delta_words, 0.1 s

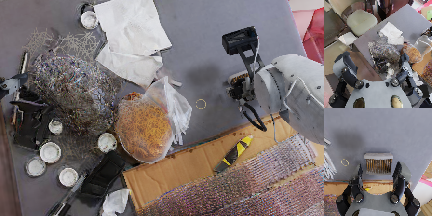R 191 1032 336, -12 94 32, 94 0 33, 90. L -296 804 308, 31 56 77, 92 1 -38, 120. Camera 1052, 0 96 27, 100 0 0

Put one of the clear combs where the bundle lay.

R right 1 up 4 near 1 tipnear 1 close 1
